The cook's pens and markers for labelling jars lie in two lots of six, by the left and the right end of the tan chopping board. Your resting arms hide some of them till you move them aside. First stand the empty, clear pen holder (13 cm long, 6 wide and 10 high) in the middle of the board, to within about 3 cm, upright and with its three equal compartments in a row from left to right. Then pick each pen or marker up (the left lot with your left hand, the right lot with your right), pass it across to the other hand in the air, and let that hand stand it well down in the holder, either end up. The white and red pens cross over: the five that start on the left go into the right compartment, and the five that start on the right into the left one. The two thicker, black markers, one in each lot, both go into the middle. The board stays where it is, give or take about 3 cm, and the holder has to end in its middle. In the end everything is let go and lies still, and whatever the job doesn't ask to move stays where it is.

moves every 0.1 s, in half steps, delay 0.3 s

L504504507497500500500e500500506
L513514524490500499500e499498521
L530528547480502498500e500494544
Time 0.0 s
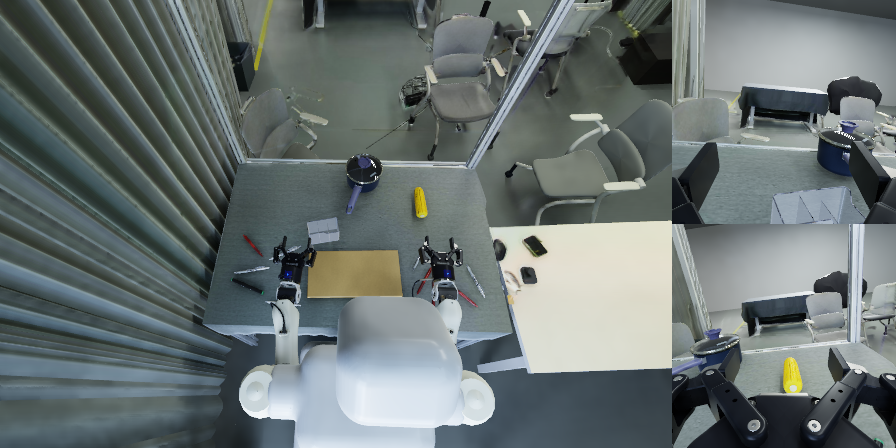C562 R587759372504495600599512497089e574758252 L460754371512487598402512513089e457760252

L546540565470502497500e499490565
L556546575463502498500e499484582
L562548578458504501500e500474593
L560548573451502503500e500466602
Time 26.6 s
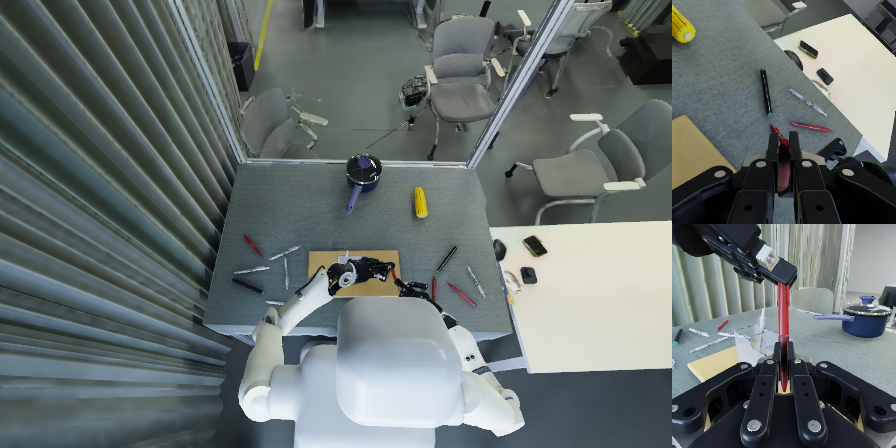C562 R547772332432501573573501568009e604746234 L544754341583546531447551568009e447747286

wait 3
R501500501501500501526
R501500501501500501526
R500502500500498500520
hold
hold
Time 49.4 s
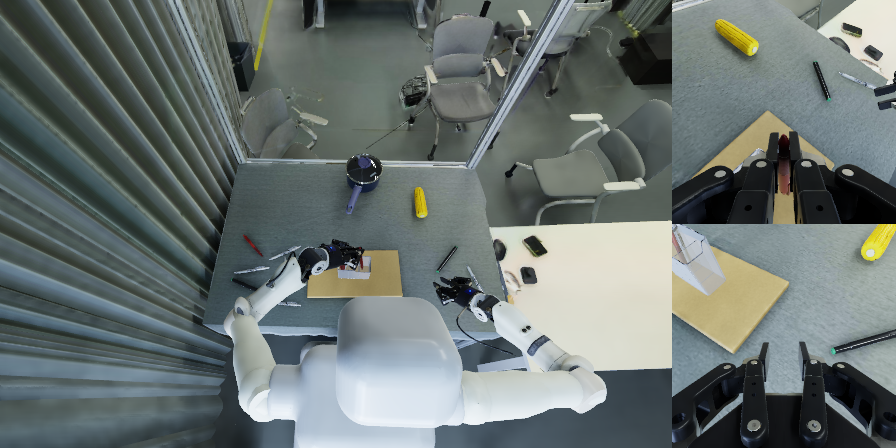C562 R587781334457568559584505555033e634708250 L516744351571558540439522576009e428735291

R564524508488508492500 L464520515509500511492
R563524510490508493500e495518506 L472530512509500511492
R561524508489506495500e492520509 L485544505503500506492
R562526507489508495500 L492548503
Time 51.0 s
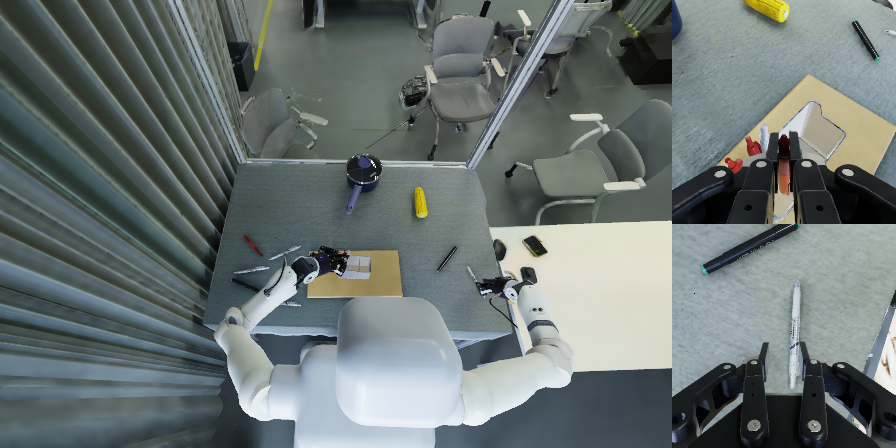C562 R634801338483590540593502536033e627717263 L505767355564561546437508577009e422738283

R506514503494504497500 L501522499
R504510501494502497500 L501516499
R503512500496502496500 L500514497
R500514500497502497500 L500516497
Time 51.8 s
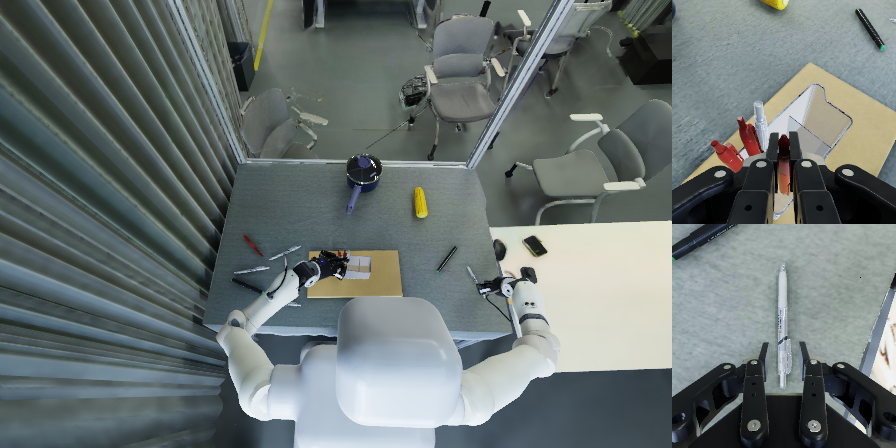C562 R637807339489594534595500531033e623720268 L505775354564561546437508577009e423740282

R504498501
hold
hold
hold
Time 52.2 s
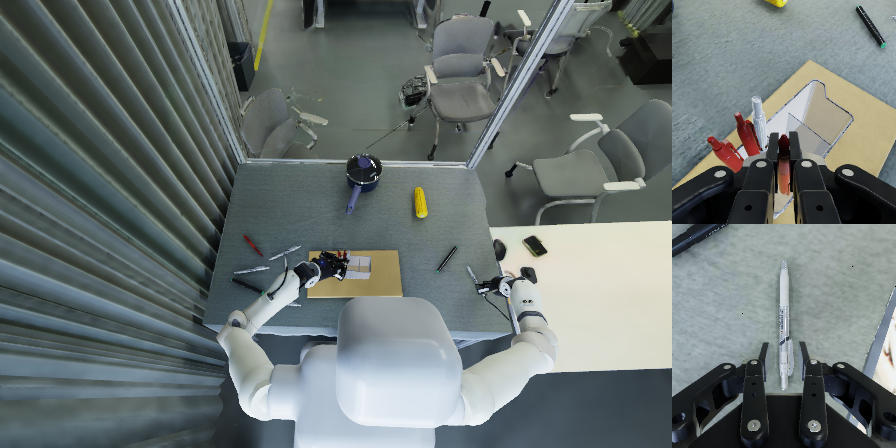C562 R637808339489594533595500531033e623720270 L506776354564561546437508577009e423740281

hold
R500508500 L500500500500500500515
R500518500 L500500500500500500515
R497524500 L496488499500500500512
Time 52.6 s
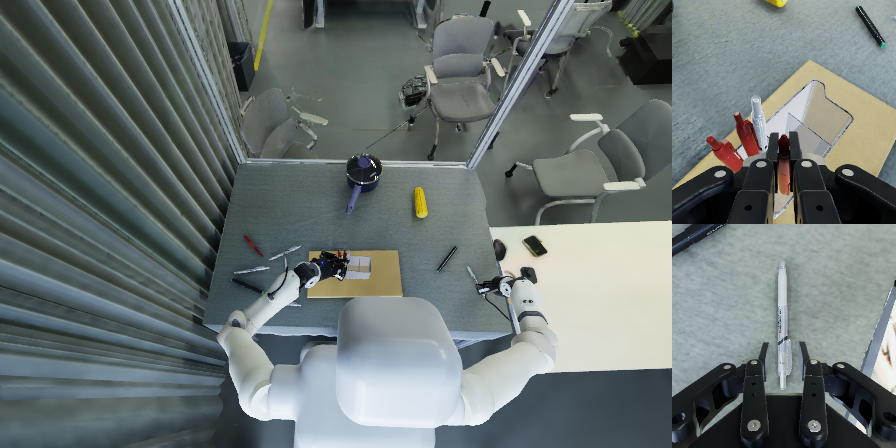C562 R637808339490594532595500531033e622720271 L506776354564561546437508577009e423740281

R497522500 L493474496
R497516500500500500481 L490466496
R499510501500500500482 L489466497
R499504501500500500473 L490464496500498497500
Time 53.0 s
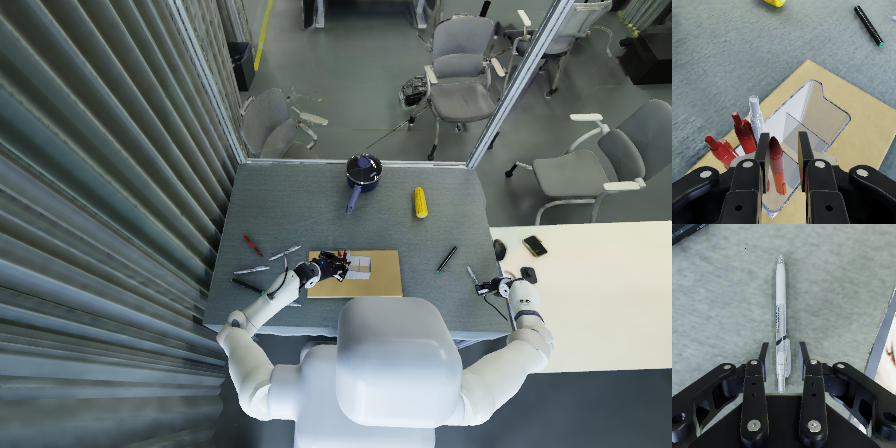C562 R637811339490594533595500531033e621722272 L506775353564561545437508578023e423740281

R499502501500500500483 L494464495498498496500
R499484499500500500491 L501466493497500494515
R499464499501500501491 L507468493496500493515
R490450496509496505491 L511468494496500493510
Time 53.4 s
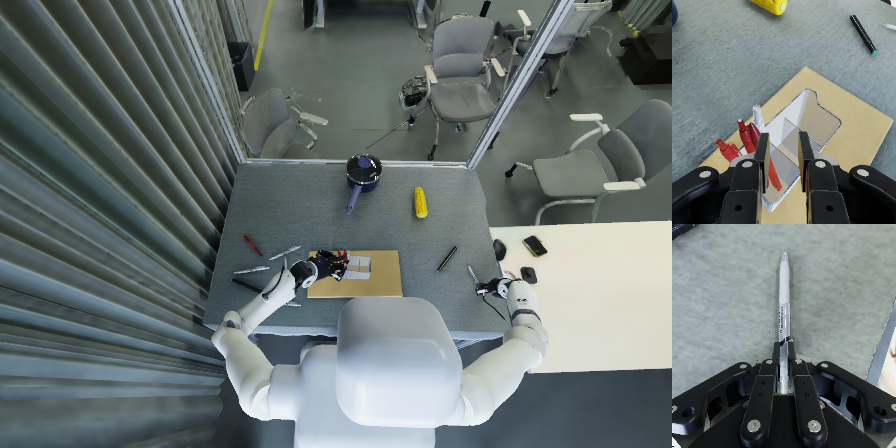C562 R637813339490594533595500531010e620722273 L504768352565561545437509577023e420739281

R476446494514494508491 L517470494496500493500
R459454488516492509491e540458449 L524474492496500493500
R449464487516492509491e531464455 L527476492496500493500
R443474482514492508491 L529480492496498493500
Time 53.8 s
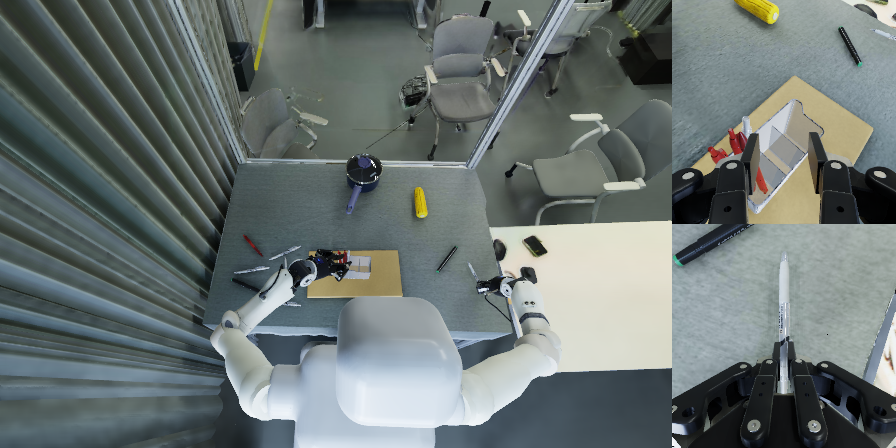C562 R634805339486592537595501533010e625718268 L506763350568560543438515577038e420738281

R439478483516492509491 L531482493496498493500
R436484483516492509491 L532484492496500493500
R435486485516492509491 L531484493496500493500
R433488486516492509491 L532486492494500492500
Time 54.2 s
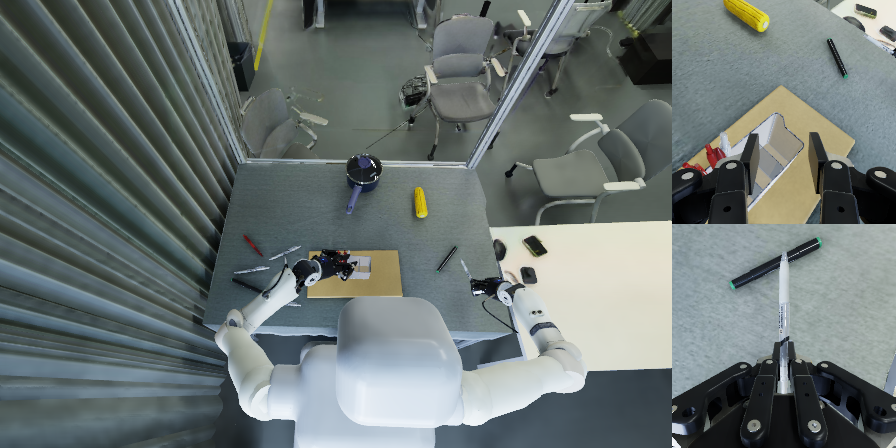C562 R623797338478585547592503538010e631712259 L511759349570558542438521575038e423739283

R433488486514492511491 L532488492494502492500
R433490486516492512491 L531490493496500493500
R433490486517492511491 L531492493496500493500
R432492485516492509491 L532494492494500492500
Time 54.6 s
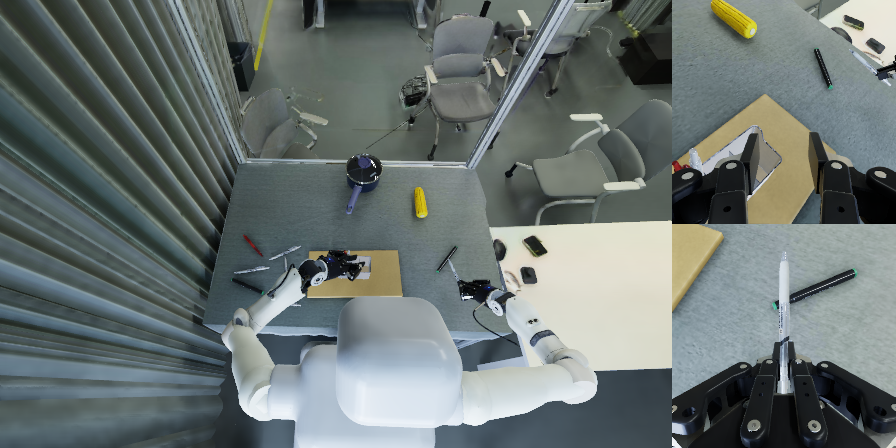C562 R607793336467576557589505545010e633710253 L518757347574555539440528574038e427741284

R430492486516492509491 L532496495493500493500
R430492486517492511491 L534496493494500495500
R430492486516492512491 L534494493496500493500
R429494485514492511491 L532496492496500493500
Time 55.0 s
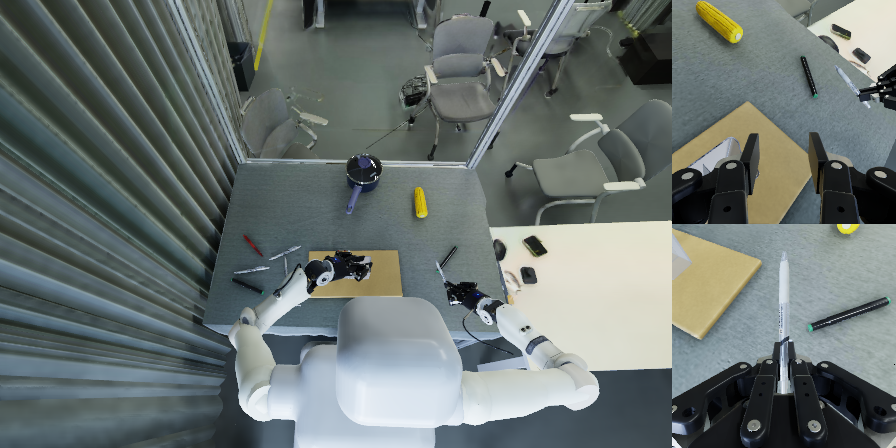C562 R594790334459565564586505550010e632712251 L525756345576553537441534573038e432743285

R429492488516492509491 L531496493493500493500
R429490488516492512491 L534498493493500493500
R429488488516492512491e483536486 L532498495494500492500
R430486489517492511491e483536486 L534496493494500492500
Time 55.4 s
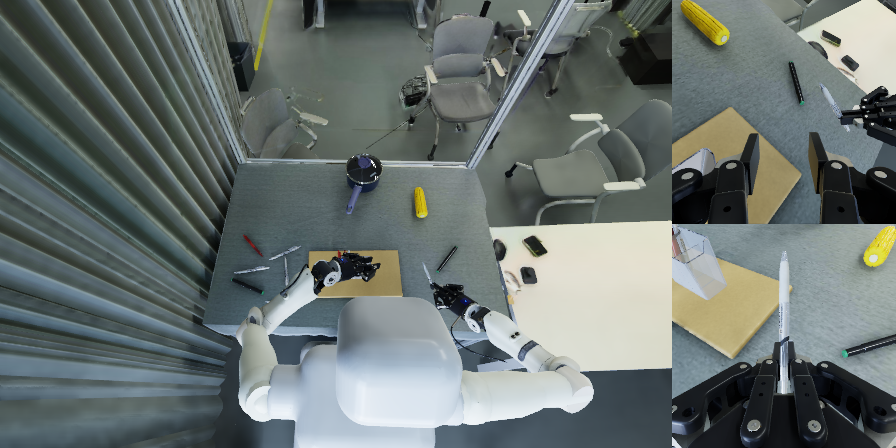C562 R581788333452554568583505555010e631715249 L530755344578551535442539572038e436744285

R430484492516492512491 L532498492494498495500
R432480493514492511491 L532496492494500495500
R431476495517492511491 L531498493494500492500
R436474497517492511491 L528498496496500493500
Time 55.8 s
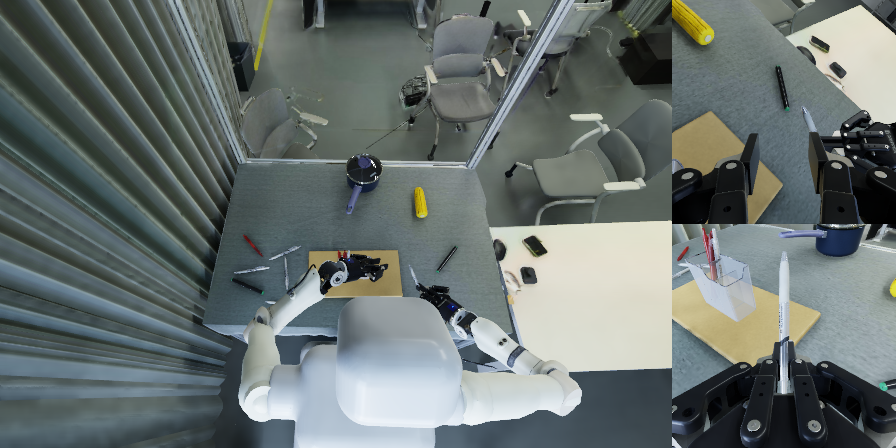C562 R567785331443541571579504561010e628721247 L537755343581549533444545570038e441746286

R445474500514494511491 L524498495496500496500
R466482501510496507491 L514498497
R475480504510496507491 L504498498
R478476506513494510491
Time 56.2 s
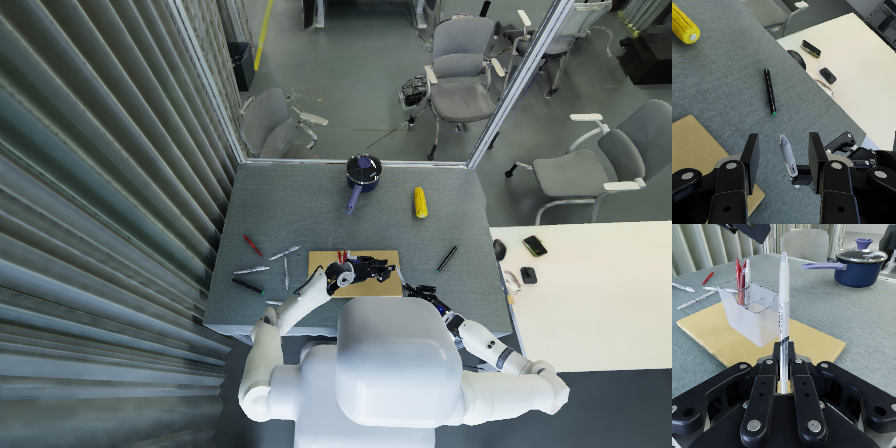C562 R553779330436527572575502566010e624727248 L543754342583546532446550568038e446747285

R482480505510494507491
R489484506
R490484507
R493484507
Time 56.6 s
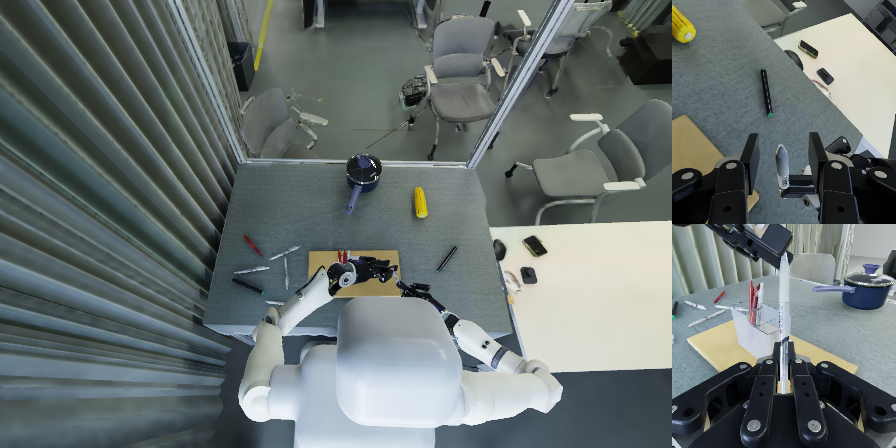C562 R549776331433519572573501568010e623729249 L544754342583546531446551568038e447747285

R496486507
R496486507
R496486507e497504497
R496486507e497504497
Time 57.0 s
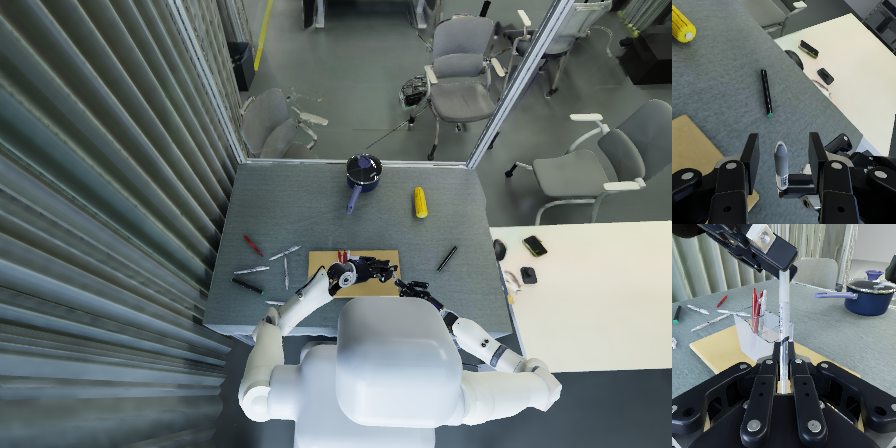C562 R547773332432518571572501569010e623729249 L544754342583546532446551567038e447747285

R496492502
R497496500 L500500500500500500462
L500500500500500500462
L500500500500500500476
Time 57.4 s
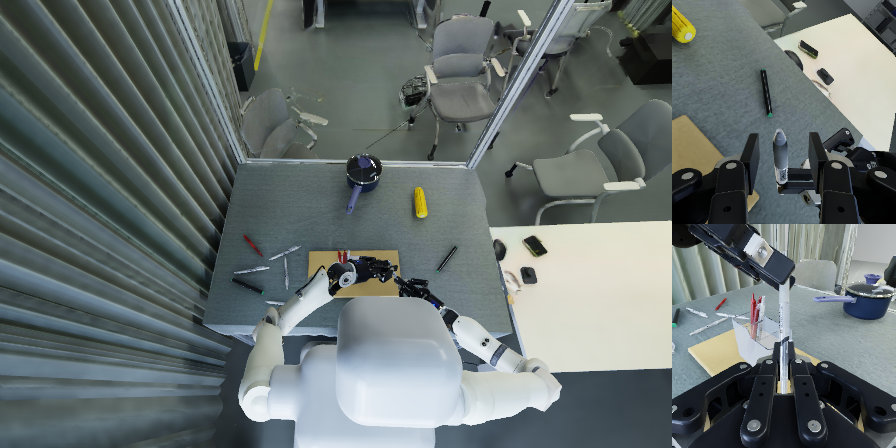C562 R546770333432518571573500569010e623729249 L544754342583546531446551568038e447747286

L500500500500500500492
L500500500500500500492
L500500500500500500492
hold
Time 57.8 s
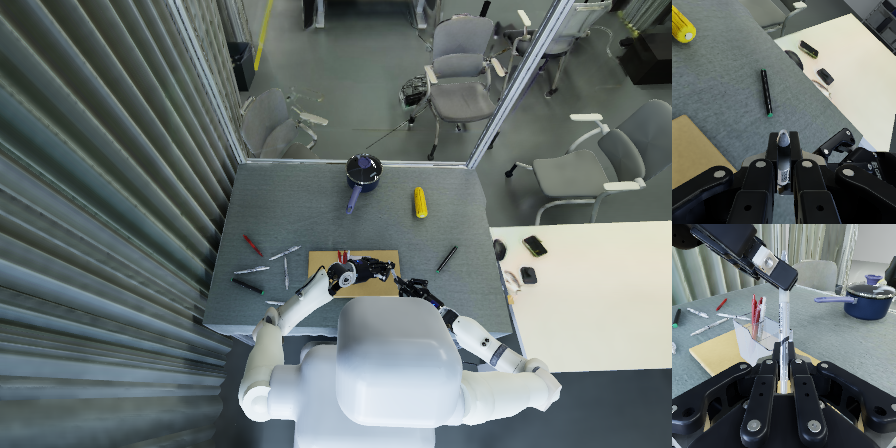C562 R546770333432518571572500569010e623729249 L544754342583546532446551567010e447747286

hold
hold
hold
R500500500501500501525
R500500500501500501525
R500502500500500500519
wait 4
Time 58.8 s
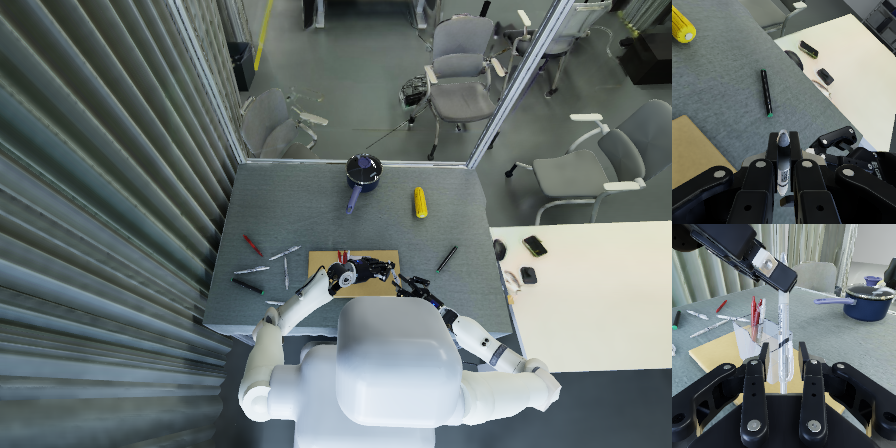C562 R546770334432517572573500569033e623729249 L544754342583546532446551567010e447747286

R512498490494506500500 L487494505503500503492
R526498481490512499500 L473486511506500505492
R546508492484520499500 L457478517509500508492
R558518505477526501500 L447474521512500511492
R559522520476526499500 L445474523512500514492
R557524527477526498500 L445474523512500514492
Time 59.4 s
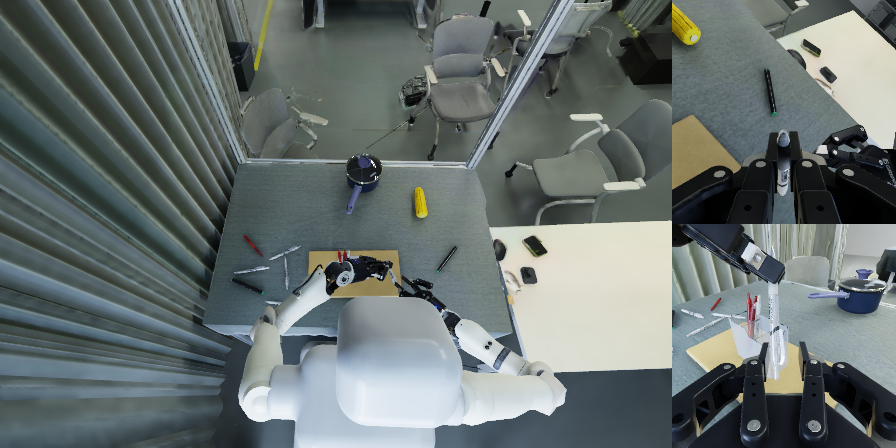C562 R551771332439522576578505562033e624727247 L539752343582548532445547569010e443745287

R555524532479528499500 L444472524512498511492
R552524535479528499500 L444474524512498511492
R549522538477528501500 L444478521512500511492
R551522540477528501500 L444478521510500512492
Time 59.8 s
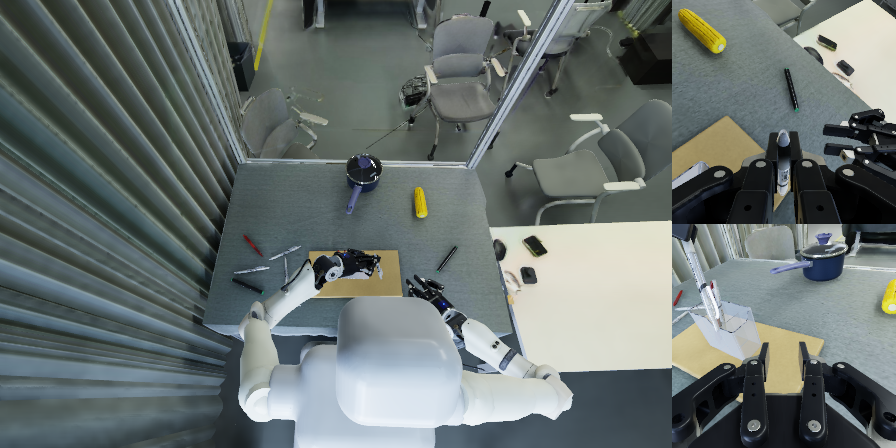C562 R562775336453535581588513546033e626726245 L530748346577552536442537572010e437741289

R551522540479526499500 L441482521512500514492
R551522540479526499500 L443482523513500512492
R552520541480528501500 L440492523510500512492
R551520540480528501500e481520526 L440496523510500512492
